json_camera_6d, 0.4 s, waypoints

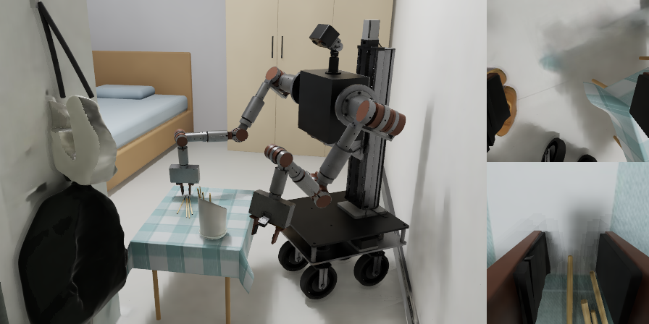R -291 150 2210, 1 89 46, 100 3 -8, 29. L 74 257 1520, -23 94 25, -84 -32 44, 72. Camera 923, 0 -94 -34
{"right": {"position": [-0.291, 0.150, 2.210], "rotation": [0.083, -0.461, 0.883, 0.996, 0.026, -0.081], "gripper": 0.029}, "left": {"position": [0.074, 0.257, 1.520], "rotation": [-0.499, 0.110, -0.859, -0.836, -0.324, 0.444], "gripper": 0.072}}

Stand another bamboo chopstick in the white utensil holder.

{"right": {"position": [-0.292, 0.150, 2.213], "rotation": [0.084, -0.467, 0.880, 0.996, 0.028, -0.080], "gripper": 0.013}, "left": {"position": [0.074, 0.257, 1.520], "rotation": [-0.499, 0.110, -0.860, -0.836, -0.323, 0.444], "gripper": 0.072}}
